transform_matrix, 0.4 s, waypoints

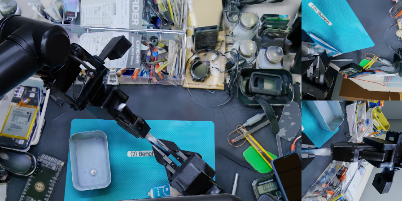R 274 -16 104, 69 60 -40, 70 -70 16, 9. L 313 31 129, -51 -65 -57, -24 -53 81, 18. Camera 132 16 1118, 24 -1 -97, -5 -100 0
right matrix: 0.185 0.698 0.692 0.274 0.387 -0.699 0.601 -0.016 0.903 0.156 -0.399 0.104; gripper: 0.009
left matrix: 0.828 -0.237 -0.508 0.313 -0.549 -0.530 -0.647 0.031 -0.116 0.814 -0.569 0.129; gripper: 0.018

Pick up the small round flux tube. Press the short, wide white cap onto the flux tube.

right matrix: 0.183 0.699 0.692 0.274 0.386 -0.698 0.603 -0.016 0.904 0.157 -0.398 0.104; gripper: 0.000
left matrix: 0.828 -0.238 -0.507 0.313 -0.548 -0.528 -0.648 0.031 -0.114 0.815 -0.568 0.130; gripper: 0.031
